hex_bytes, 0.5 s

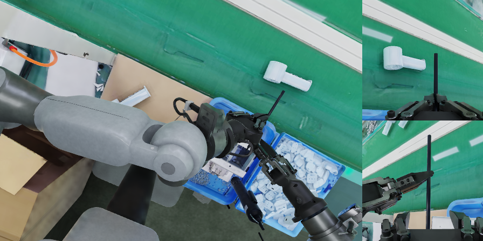R 195 534 -146, -45 60 66, 64 73 -23, 63. L 217 533 -84, 76 63 14, 64 -68 -36, 5. Camera 760, 1 98 -17, 100 -1 0

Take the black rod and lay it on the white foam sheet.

8388816FD7E87D573F4907686506C38FC7DD892FFF
